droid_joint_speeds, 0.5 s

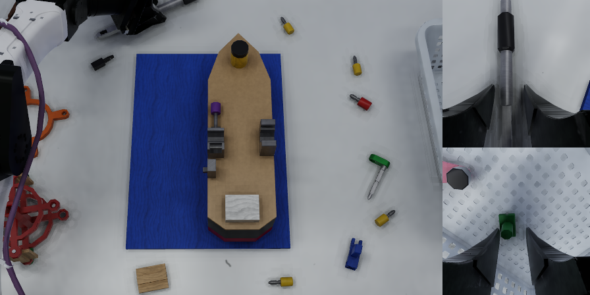R joints -15 94 51 -21 13 24, 320 -413 24, 36 -32 -87, -66 -75 0, 33. L joints -7 149 117 -10 47 35, 601 122 20, 42 -79 -44, -89 -46 -2, 35. Camera 4 4 860, 37 0 -93, 2 -100 1

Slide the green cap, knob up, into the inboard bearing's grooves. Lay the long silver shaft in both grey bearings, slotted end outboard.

[0.00, 0.00, -0.01, 0.00, -0.01, 0.00, 0.61, -0.01, -0.01, -0.02, 0.02, -0.01, -0.01, 0.59]
